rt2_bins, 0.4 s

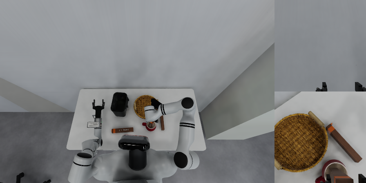R 310 -146 211, 18 -16 -97, -66 -75 0, 58. L 477 288 234, 96 -1 27, 1 -100 -7, 62. Camera -28 -29 1269, 49 0 -87, -5 -100 -2

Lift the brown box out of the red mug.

0 134 122 103 128 128 128 22 128 128 128 128 128 128 0
